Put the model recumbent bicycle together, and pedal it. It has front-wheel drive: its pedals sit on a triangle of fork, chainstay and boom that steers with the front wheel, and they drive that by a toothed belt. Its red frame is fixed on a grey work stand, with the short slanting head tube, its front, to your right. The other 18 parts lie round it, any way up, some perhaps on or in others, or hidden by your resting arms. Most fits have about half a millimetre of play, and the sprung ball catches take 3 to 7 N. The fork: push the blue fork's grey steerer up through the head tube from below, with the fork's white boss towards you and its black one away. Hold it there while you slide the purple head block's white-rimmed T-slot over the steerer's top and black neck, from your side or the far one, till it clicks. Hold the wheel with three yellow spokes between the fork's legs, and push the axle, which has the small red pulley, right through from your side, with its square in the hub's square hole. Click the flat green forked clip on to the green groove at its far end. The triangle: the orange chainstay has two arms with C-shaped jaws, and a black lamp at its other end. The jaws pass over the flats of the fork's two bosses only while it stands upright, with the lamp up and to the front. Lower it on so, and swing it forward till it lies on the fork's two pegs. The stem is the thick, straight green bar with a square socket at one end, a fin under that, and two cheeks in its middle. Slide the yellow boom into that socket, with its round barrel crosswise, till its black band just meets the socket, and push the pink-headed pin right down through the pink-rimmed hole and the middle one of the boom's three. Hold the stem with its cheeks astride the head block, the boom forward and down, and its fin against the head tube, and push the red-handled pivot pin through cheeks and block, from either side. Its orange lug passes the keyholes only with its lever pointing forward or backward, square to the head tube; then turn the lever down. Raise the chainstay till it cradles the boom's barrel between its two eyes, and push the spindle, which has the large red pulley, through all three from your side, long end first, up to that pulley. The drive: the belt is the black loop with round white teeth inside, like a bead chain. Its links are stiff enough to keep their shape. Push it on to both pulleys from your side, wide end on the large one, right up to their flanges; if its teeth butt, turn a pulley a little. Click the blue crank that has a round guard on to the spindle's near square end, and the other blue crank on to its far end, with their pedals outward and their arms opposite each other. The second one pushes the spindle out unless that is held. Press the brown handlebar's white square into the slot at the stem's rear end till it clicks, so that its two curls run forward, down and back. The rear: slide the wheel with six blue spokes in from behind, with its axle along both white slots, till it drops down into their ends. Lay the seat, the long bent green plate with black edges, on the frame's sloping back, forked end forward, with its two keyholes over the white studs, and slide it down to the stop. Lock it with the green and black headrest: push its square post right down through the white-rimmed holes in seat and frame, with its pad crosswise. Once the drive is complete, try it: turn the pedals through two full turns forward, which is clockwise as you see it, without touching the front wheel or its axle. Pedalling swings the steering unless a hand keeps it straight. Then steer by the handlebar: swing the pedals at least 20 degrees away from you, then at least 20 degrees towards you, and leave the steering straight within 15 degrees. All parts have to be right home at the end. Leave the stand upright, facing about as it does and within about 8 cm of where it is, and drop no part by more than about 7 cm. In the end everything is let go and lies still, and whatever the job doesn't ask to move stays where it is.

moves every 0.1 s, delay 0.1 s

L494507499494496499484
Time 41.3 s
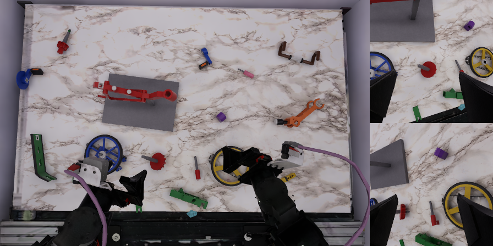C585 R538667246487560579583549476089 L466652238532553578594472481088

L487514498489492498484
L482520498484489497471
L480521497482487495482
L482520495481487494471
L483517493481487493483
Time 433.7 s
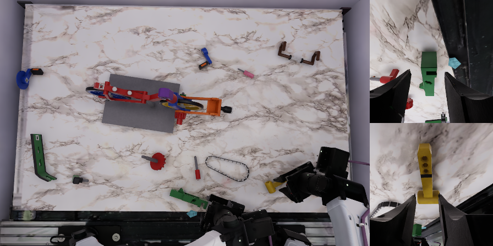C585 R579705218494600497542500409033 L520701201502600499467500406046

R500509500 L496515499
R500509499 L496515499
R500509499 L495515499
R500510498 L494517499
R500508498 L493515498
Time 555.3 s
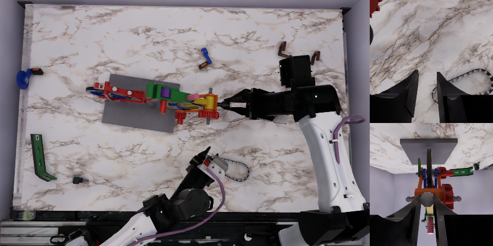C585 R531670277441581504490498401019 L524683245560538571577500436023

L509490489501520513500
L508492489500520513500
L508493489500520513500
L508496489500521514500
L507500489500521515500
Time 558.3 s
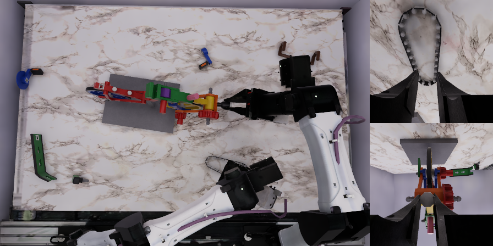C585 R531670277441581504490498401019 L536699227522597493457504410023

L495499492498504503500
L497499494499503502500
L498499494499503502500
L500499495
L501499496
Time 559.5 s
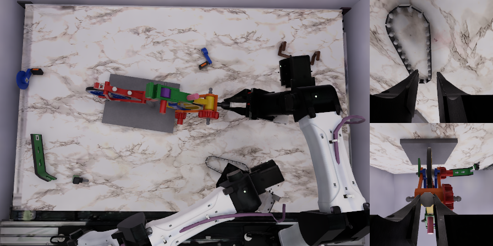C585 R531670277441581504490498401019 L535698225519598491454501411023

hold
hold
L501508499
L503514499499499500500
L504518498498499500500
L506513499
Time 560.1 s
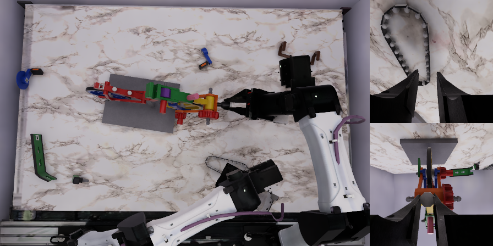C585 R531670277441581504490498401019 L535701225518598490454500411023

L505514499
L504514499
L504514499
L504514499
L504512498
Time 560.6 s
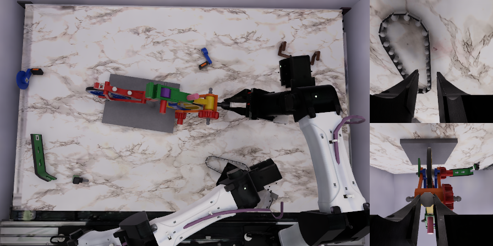C585 R531670277441581504490498401019 L536704224518598490453499411023

L503512498
L504512498
L503511498
L503509498
L502507498
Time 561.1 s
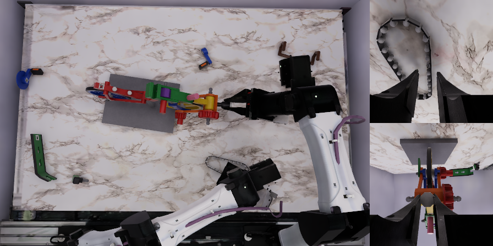C585 R531670277441581504490498401019 L536707224519598490453499412023

L502505498
L501505498
L501505498
L501504498
L501503499
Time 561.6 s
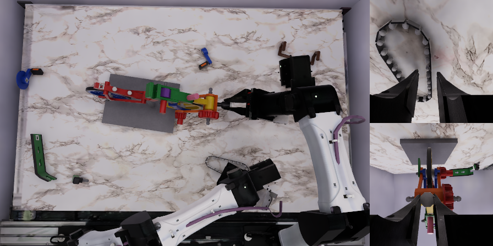C585 R531670277441581504490498401019 L537708224519598490454499411023

hold
hold
hold
L500499500500500499478
L500499500500500499478
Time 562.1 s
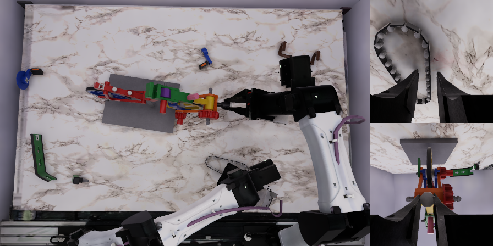C585 R531670277441581504490498401019 L537708224519598490454499411015

L499499500500500500486
L499498500500500500495
L499498500500500500495
L499498500500500500495
L499498500
hold
L499498500
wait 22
L500483501
L500468501501500499495
L497466506507497495495
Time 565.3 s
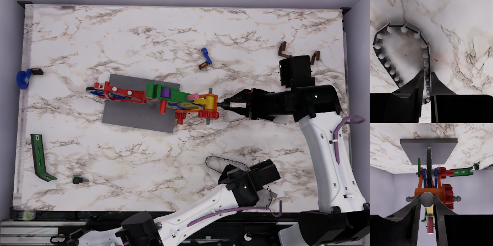C585 R531670277441581504490498401019 L536708223518598489454498411007

L498468512513494491495
L494476518518491488495
L501478525522489485495
L507481530525488482495
L511482532526487481495
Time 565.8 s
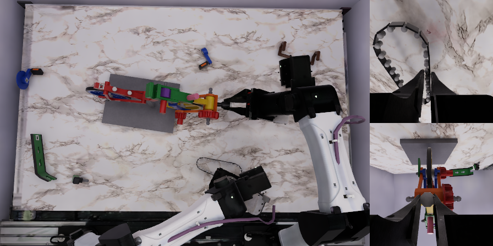C585 R531670277441581504490498401019 L529700224522597500460509409007

L511482532527487481495
L513478532527487481495
L513476532527487480495
L512474532527486480495
L510474532527486480495
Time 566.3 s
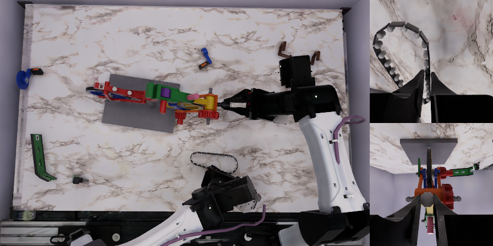C585 R531670277441581504490498401019 L525699230534591525473535410007

L509472532527486480495
L509471532527486479495
L508469531527485479495
L508468531527485479495
L507466530527485478495
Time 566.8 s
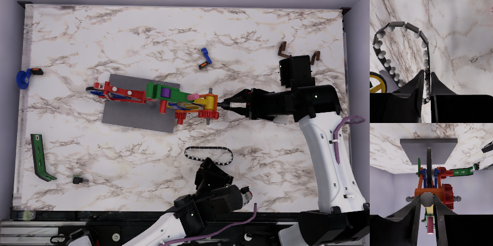C585 R531670277441581504490498401019 L522696238541575552491560420007

L506465530527485478495
L504464529528485478495
L504462529528485478495
L502461528528485478495
L501460527527485479495
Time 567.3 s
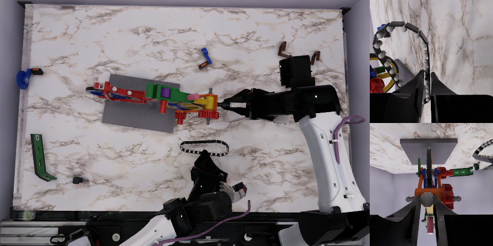C585 R531670277441581504490498401019 L519693244544554572511577437007

L500461526526485479495
L499464523525486481495
L498469521523487482495
L496476519521487485495
L495482518519487486495
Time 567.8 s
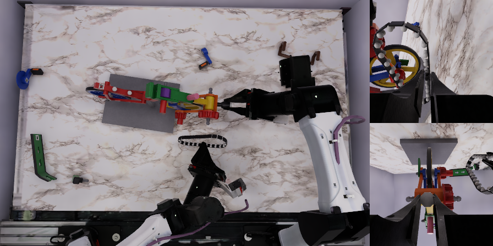C585 R531670277441581504490498401019 L518685250543530585529585456007

L493484517518487487495
L492484517518488487495
L491484515517488487495
L490484515516488487495
L488485515515488487495
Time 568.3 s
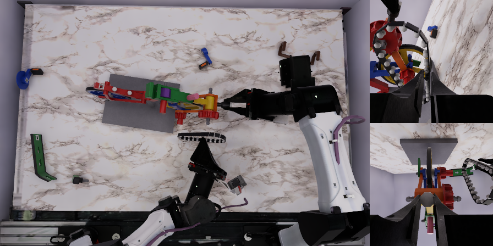C585 R531670277441581504490498401019 L518681254538509592542587474007

L487486514515488488495
L488488513514489489495
L489489513512490490495
L491490511510492491495
L493490512507493491495
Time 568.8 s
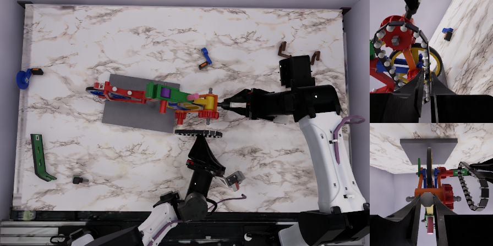C585 R531670277441581504490498401019 L515679257532495595549586488007

L496491512505494492495
L498494512504495493495
L499495510503496494495
L500497508503496495495
L500497506503496495495
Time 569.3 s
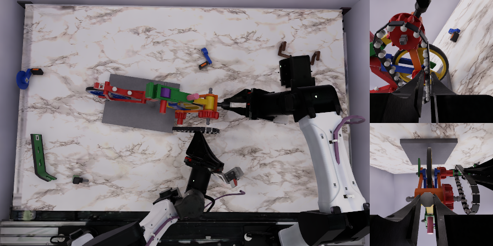C585 R531670277441581504490498401019 L514678259529493595551585491007

L501497506503496495495
L501497506503496495495
L501498505503496495495
L500498504502497496495
L498497503502498497495
L497496502501498497495
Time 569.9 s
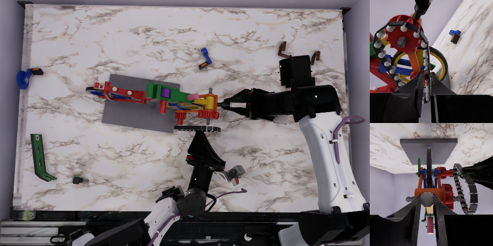C585 R531670277441581504490498401019 L515678260527490596553584493007

L499497501
hold
L501502499
L501503499
L501502499
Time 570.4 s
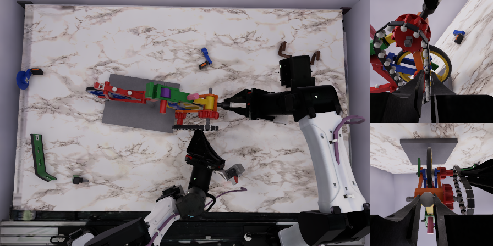C585 R531670277441581504490498401019 L514677261525488596556583495007

L501502499
L501502499
L501502499
L501502499
L501502500
L501502500
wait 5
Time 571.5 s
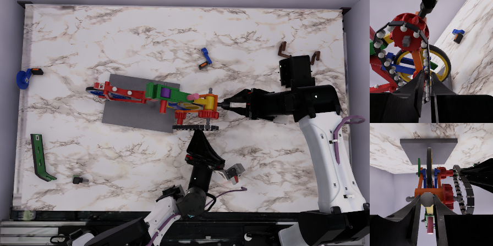C585 R531670277441581504490498401019 L514677261525489596555583495007

hold
L500500502500501500494
L501501504
L501501505500502501494
L501501506
L500500508
L501499509
L502499509
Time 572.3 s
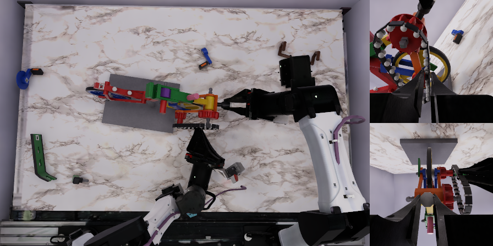C585 R531670277441581504490498401019 L514678262527490596553584494007

L502499510
L502499507
L501499505
L502498503
L502498503
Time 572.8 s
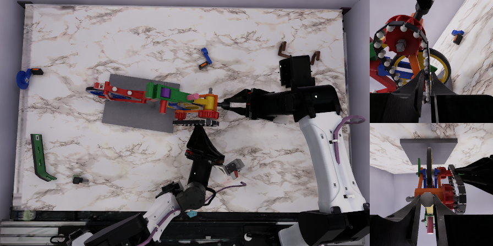C585 R531670277441581504490498401019 L514678264527490596553585494007

L501497503
L501498503
L500498502
L500498501
L500499500
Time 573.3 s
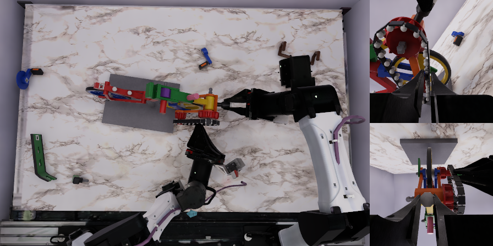C585 R531670277441581504490498401019 L514678265527490596554584494007

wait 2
L500498501
L500497503
L499497503
L499497503
L499498502
L499498501
L500497500
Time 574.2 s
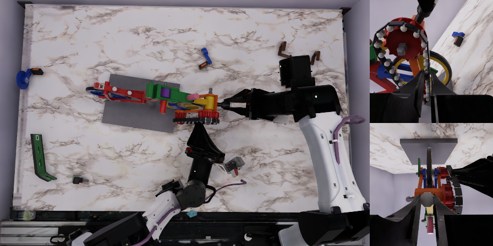C585 R531670277441581504490498401019 L514677266527490596554584494007

L500497500
L500497500
L500497500
L499497500
L499497500
L499497500
L499497500
L499497500
L500497500
L500497500
L500497500
L500497500
L500497500
L500497500
L500497500
L500497500
L500497500
L500498500
hold
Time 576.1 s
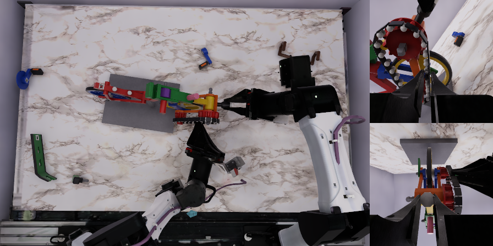C585 R531670277441581504490498401019 L514677266527490596554584494007

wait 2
L500499501
hold
L500499502
L500499503
L501499504
L500500505
L500500505
L500501504
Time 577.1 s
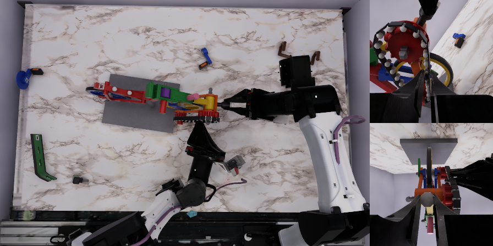C585 R531670277441581504490498401019 L515677267528490596554584494007

L500501504
L499501504
L499500503
L499500503
L499500503
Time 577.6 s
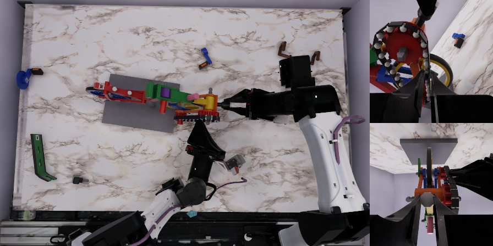C585 R531670277441581504490498401019 L515677268528490596553584493007

L499500503
L499500502
L499500502
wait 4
L501502498
L501502498
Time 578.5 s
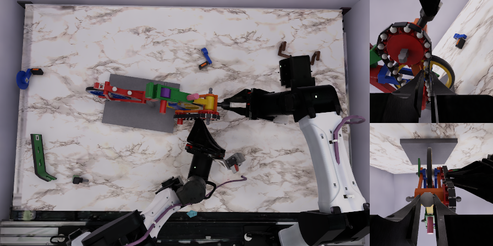C585 R531670277441581504490498401019 L514676269527490596554584494007

L501502498
L501502498
L501502498
L500502498
L500502499
L500502499
L499502500
L499502500
L499502500
L500502499
L500502500
L500502500
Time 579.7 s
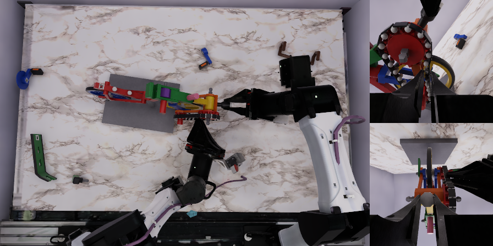C585 R531670277441581504490498401019 L514676269527489596555584494007

L499502500
L500503500
L501504501
L501505502
L502505503
L502504503
L502504503
L502504503
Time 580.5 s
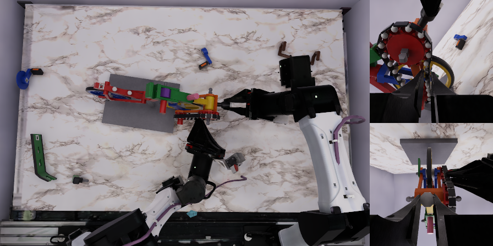C585 R531670277441581504490498401019 L514676269527488596556583495007

L502504504
L502504504
L502504504
L502504503
L502504503
L502504502
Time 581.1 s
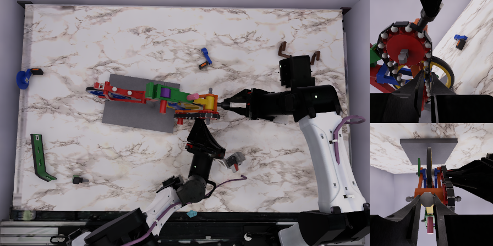C585 R531670277441581504490498401019 L514676269526488596556583495007

L502504502
L502504501
L502503501
L501503500
L501503500
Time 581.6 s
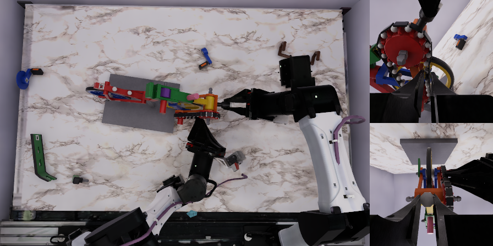C585 R531670277441581504490498401019 L515677270526489596555583495007

L501503500
L500500500500500500495
hold
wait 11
L500500500500500500516
L500500500500500500516
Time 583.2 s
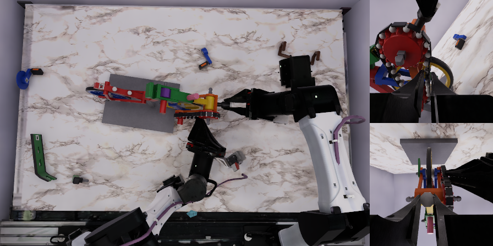C585 R531670277441581504490498401019 L515677270527489596554584494007

L500500500500500500515
hold
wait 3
L498501489
L495503478
L497495467
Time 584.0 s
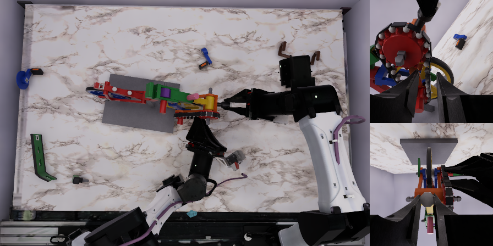C585 R531670277441581504490498401019 L515677270527489596554584494022

L498487457501500499500
L499479465502500498500
L501457470505499495512
L503441474506498493512
L505430471506498492517
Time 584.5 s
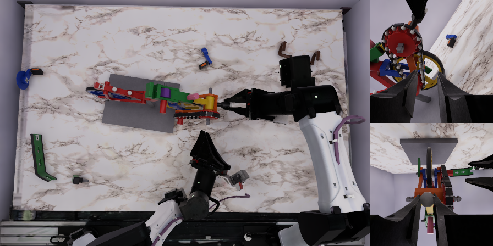C585 R531670277441581504490498401019 L518676258531490595553585492029

L508423468505499492509
L505421468504500492510
L499423470502499493505
L490428474501498493500
L486430476500497493500
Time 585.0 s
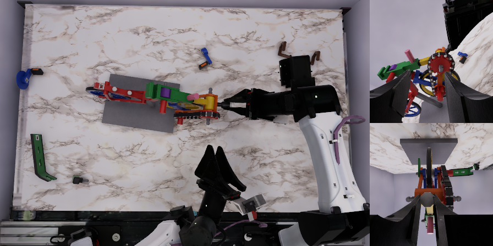C585 R531670277441581504490498401019 L522651247531481593562578495046

L478431479498497491500
L472432483497496490500
L463435488496496488500
L458438493495495485500
L452447499494494483500
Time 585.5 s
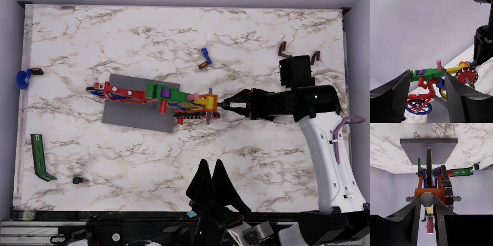C585 R531670277441581504490498401019 L514623240525477594575566497046

L448453505494494481500
L448465510494493481500
L448474515494492481500
L459483513495494485500
L462488514495494485500
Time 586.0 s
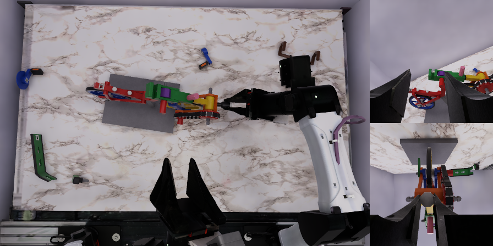C585 R531670277441581504490498401019 L497608244511478597589546500046

L460490515496494484500
L465492513496494485500
L461492514497493483500
L461493515497493481500
L467496513498494485500
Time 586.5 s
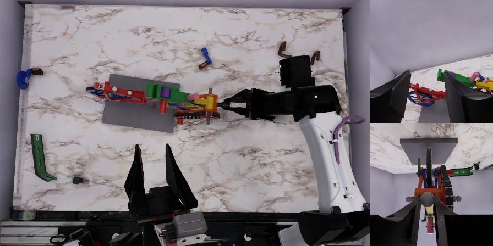C585 R531670277441581504490498401019 L485606251500480598595530506046

L464499516498493483500
L464501517499493482500
L470501514499494485500
L467503516499493484500
L469505517499493483500
